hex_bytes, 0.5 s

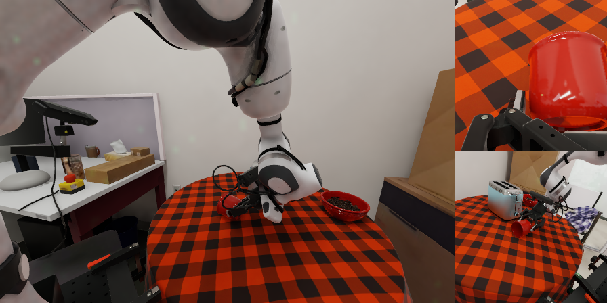R 22 378 568, -67 60 44, 57 4 82, 90. Camera 422, 0 25 97, 100 1 0

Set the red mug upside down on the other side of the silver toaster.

7F97FF80B7F18027F2009
